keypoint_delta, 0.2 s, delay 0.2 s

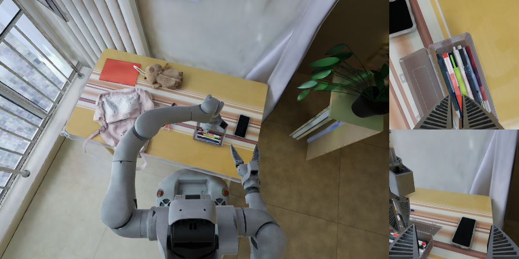R 264 1079 286, 0 38 93, 100 -1 1, 119. L 88 1201 417, -1 100 0, -56 -1 -83, 17. Camera 1277, 1 94 33, 100 -1 0

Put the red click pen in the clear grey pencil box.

L457500517490500502510499501
